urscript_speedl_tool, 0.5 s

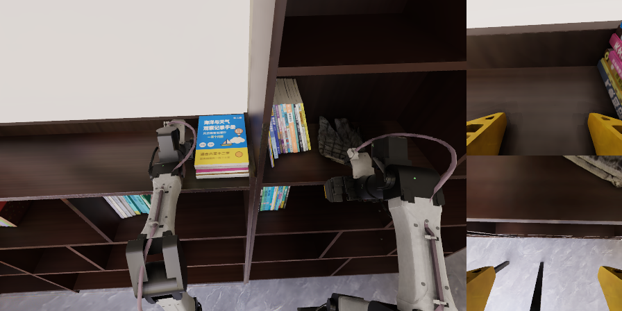R 317 566 359, -3 87 49, 100 0 7, 94. L -205 583 585, -7 42 91, 100 5 6, 73. Camera 597, -2 75 66, 100 3 0

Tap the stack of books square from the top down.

speedl(in_tool([0.000, 0.000, 0.000, 0.00, 0.00, 0.00]), a=5) # right
rq_move(0) # right
speedl(in_tool([0.008, -0.091, -0.019, 0.03, -0.04, -0.08]), a=5) # left
rq_move(51) # left
